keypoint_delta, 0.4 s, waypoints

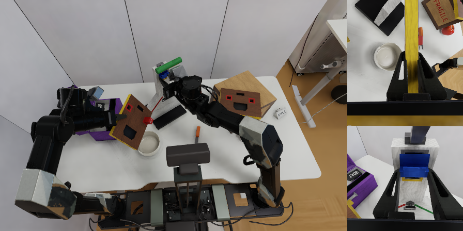R -40 530 494, -57 11 81, 82 -1 58, 40. L -194 558 335, 58 64 50, 81 -53 -27, 16. Camera 829, -2 86 52, 100 2 0

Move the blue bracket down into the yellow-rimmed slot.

R501487497530493523465493477 L500502501488508505513491496
